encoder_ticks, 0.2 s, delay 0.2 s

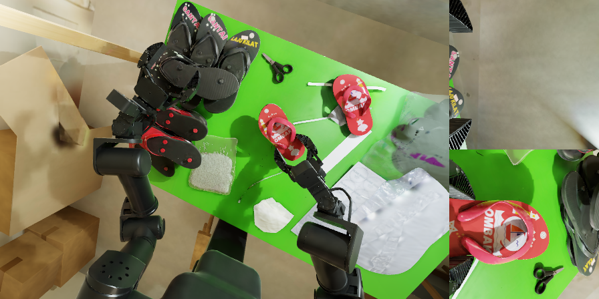R joints 2 -22 32 -131 21 66 48, 347 -25 62, 31 56 -77, 87 -48 0, 74. L joints 13 9 26 -129 8 36 -36, 482 335 226, 93 -27 -24, -28 -96 0, 105. Camera 461 96 781, -29 9 -95, 36 -91 -20
2069,1794,2407,555,2292,2797,2595,74,2200,2147,2344,580,2134,2460,1633,105

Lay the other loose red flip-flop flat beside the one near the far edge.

2028,1815,2343,629,2268,2781,2599,52,2200,2147,2344,580,2134,2460,1633,105
